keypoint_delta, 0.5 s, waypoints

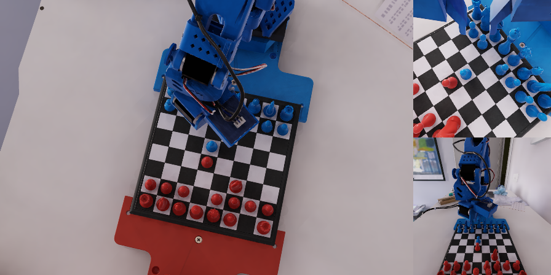R -10 649 191, 0 100 0, 77 -1 64, 18. Camera 701, 0 97 23, 100 0 0

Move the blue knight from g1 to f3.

R484501535504501502496501498
